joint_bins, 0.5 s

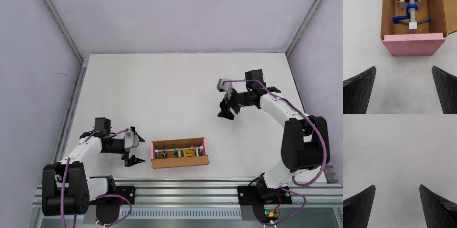R joints 7 93 61 -28 -45 -51, 344 -161 100, 26 74 -62, 94 -34 0, 65. L joints 3 68 26 -40 64 86, 170 175 59, 10 -90 -42, -99 -8 -6, 84. Camera -167 21 946, 50 4 -87, 0 -100 -4

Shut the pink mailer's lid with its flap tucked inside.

128 128 128 128 128 128 196 129 127 127 129 129 126 255
